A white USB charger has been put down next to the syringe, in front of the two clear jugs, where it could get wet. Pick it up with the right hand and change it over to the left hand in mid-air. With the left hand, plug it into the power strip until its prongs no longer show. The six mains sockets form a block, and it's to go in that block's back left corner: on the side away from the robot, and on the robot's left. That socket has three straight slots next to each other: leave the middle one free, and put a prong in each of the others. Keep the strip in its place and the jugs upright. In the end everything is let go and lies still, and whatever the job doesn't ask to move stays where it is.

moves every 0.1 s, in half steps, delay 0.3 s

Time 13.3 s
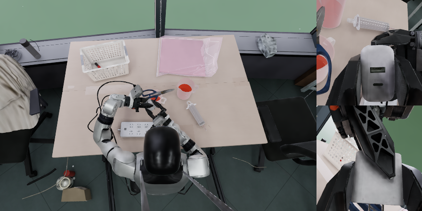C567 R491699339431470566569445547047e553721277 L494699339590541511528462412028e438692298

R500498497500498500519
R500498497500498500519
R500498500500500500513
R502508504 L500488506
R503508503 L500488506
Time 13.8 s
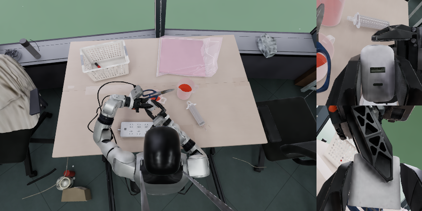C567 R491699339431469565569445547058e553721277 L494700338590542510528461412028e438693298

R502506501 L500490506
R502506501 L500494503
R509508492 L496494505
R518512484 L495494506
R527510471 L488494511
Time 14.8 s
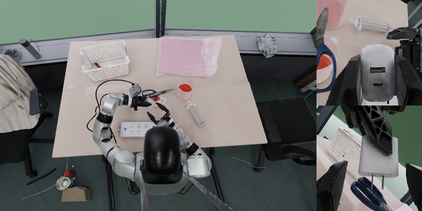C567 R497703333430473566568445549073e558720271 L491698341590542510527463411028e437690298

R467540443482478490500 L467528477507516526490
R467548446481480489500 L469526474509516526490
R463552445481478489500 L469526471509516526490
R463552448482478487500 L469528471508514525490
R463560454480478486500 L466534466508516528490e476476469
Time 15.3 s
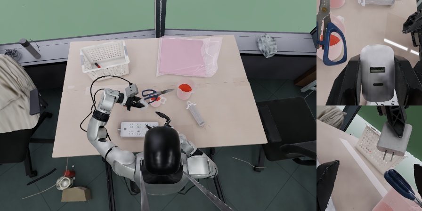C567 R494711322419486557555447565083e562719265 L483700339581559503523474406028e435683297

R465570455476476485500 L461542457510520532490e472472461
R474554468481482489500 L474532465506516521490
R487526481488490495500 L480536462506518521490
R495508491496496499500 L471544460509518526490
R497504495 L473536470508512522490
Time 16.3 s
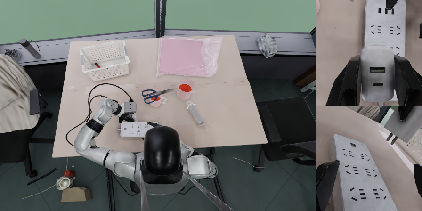C567 R486725312409505542536455582083e562719265 L470714323553585496504493400028e427677285

L488526493504502508490
L491526495
L492524494500500503490
L491522495
L491520495499500504490
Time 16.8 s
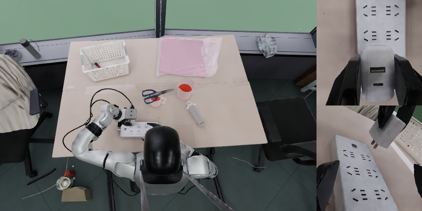C567 R486725312409504542536455582083e562719265 L467720320546589498499498400028e426676282

L490520497
L491518498500498506490
L494514498
L496508499
L493508499
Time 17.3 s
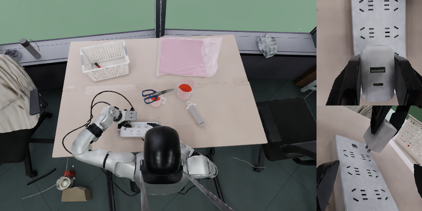C567 R486725312409504542536455582083e562719265 L467723319545589497498498400028e425676282

L493506499
L493506499
L494504500
L494504500
hold
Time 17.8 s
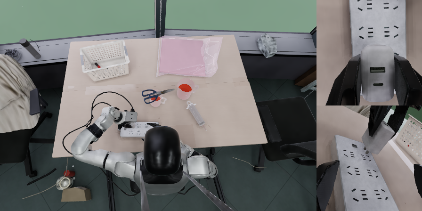C567 R486725312409504542536455582083e562719265 L467724319544590497497498400028e425676281

hold
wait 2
L503504503504500498490
L506510505507502498490
L507508504507502498490
L506506502
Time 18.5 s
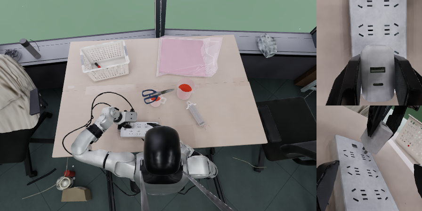C567 R486725312409504542536455582083e562719265 L466725319543590498498498400028e425677281

L506506500
L503504500
L504504498
L504504498
L503504500
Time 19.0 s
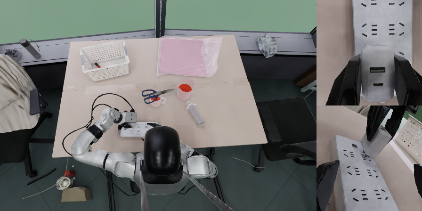C567 R486725312409504542536455582083e562719265 L466726320544590501499502400028e425677281

L503502500
L504502498
L504502498
L504502498
hold
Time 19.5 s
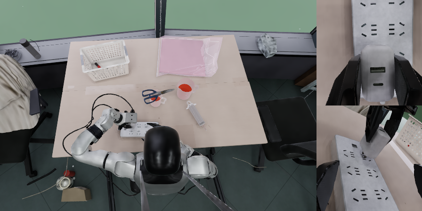C567 R486725312409504542536455582083e562719265 L466727320544590501498502400028e425677281

L503502500
L502504501
hold
L500504500
hold
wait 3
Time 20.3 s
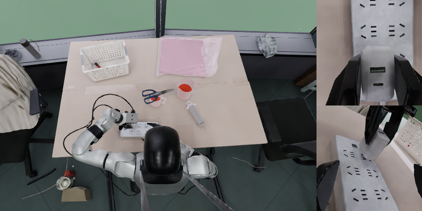C567 R486725312409504542536455582083e562719265 L467728320544590500498502400028e425678281

hold
L500504500
L500508500
L500512500
L500512500
L500512500
L499512502
L499510502
L500508500
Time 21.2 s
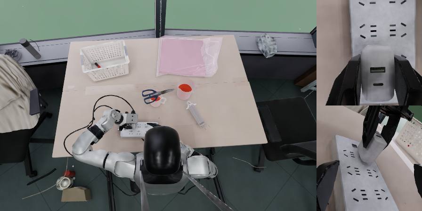C567 R486725312409504542536455582083e562719265 L467730319544590500498501400028e425679281

L500504500
L500504500
L500504500
L498504499
L500504497
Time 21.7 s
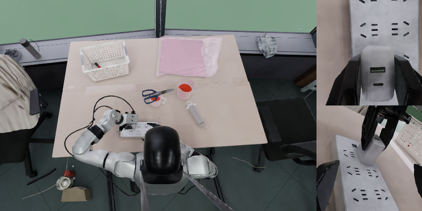C567 R486725312409504542536455582083e562719265 L467731320544590501498502400028e425680281

L501504498
L498504499
L498504499
L498504499
L498504499
L498504499
L498504499
L498504499
L498504499497498500527
L498504499497500500527
L498502499497500500518
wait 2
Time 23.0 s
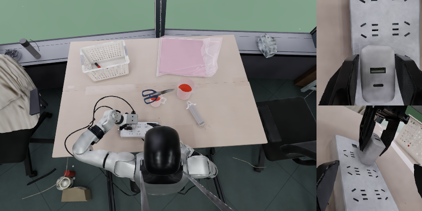C567 R486725312409504542536455582083e562719265 L467732320544590501498502400051e425680281

hold
hold
L494482500
L487466500
L482438500
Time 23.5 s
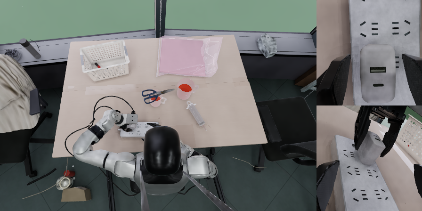C567 R486725312409504542536455582083e562719265 L467732320544590500498501400053e425679281

L486420498
L486408498
L488406498
L494438498
L498472499
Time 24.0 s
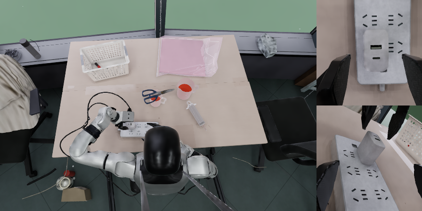C567 R486725312409504542536455582083e562719265 L462720320543591501498502400053e425674279

L501494498
hold
hold
hold
hold
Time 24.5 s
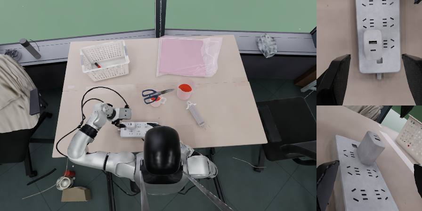C567 R486725312409504542536455582083e562719265 L461712320543590500497501400053e425670278

hold
hold
hold
hold
hold
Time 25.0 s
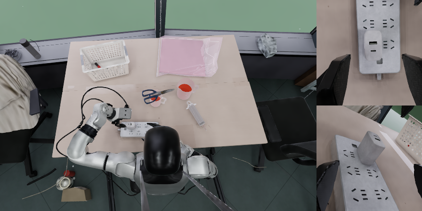C567 R486725312409504542536455582083e562719265 L462712320544590500497501400053e425670278

hold
hold
hold
hold
hold
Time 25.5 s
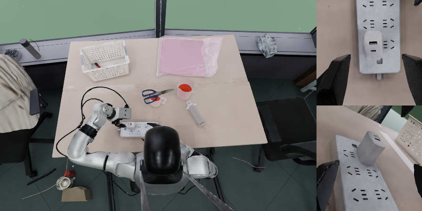C567 R486725312409504542536455582083e562719265 L462712320544590500498501400053e425670278

hold
hold
hold
hold
hold
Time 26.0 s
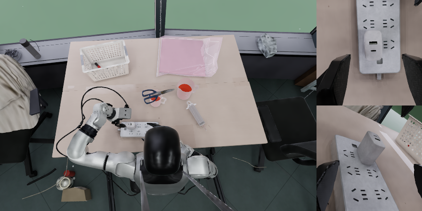C567 R486725312409504542536455582083e562719265 L462712320544590500498501400053e425670278

done
